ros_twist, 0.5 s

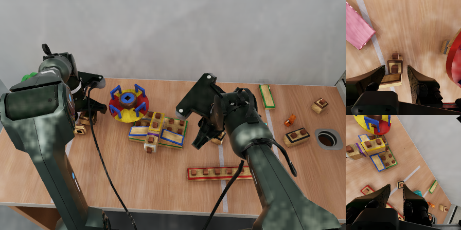R 281 -105 142, 46 8 -88, 74 -59 33, 27. L 349 264 28, -1 -1 -100, -18 -98 1, 54. Camera -112 -31 712, 58 3 -81, 6 -100 0

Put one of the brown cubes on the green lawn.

right_twist: {linear: {x: 0.000, y: 0.000, z: 0.000}, angular: {x: 0.00, y: 0.00, z: 0.00}}
right_gripper: {position: 0.028}
left_twist: {linear: {x: -0.003, y: 0.001, z: 0.000}, angular: {x: 0.00, y: 0.02, z: 0.02}}
left_gripper: {position: 0.000}
